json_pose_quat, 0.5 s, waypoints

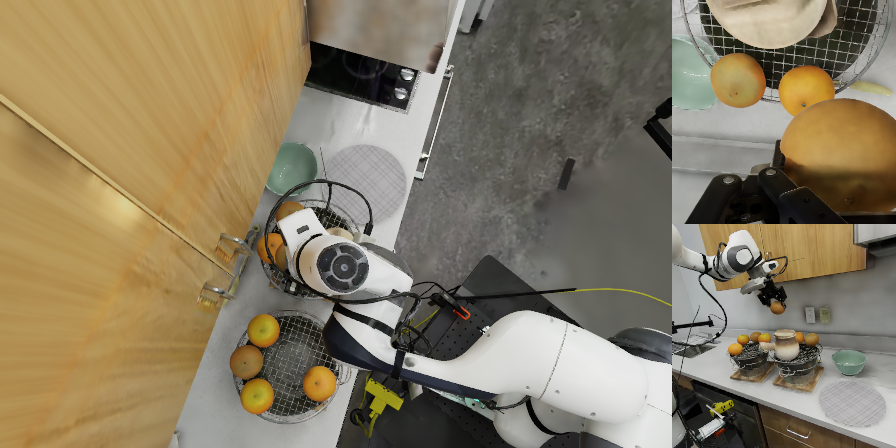R 548 131 565, 37 1 -93, -37 92 -14, 70. Camera 353 220 1510, 18 -20 -96, -76 -65 0
{"arm": {"position": [0.548, 0.131, 0.565], "rotation": [0.185, -0.197, 0.962, -0.033], "gripper": 0.070}}

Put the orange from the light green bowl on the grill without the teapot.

{"arm": {"position": [0.422, 0.285, 0.511], "rotation": [0.097, -0.293, 0.951, 0.033], "gripper": 0.029}}
